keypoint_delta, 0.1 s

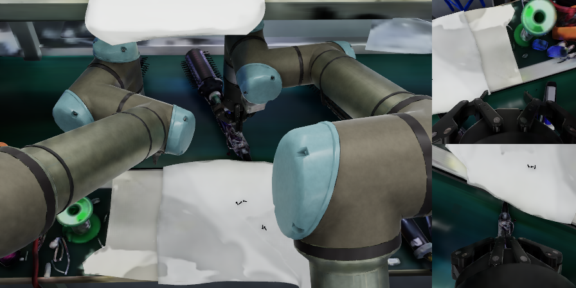R 62 842 729, 0 100 0, -93 -1 -38, 4. L -168 818 618, -1 100 0, -96 -1 27, 87. Camera 880, 1 78 62, 100 -1 0

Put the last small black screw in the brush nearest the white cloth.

R500508500496501498504501501 L500500500496500501505500499
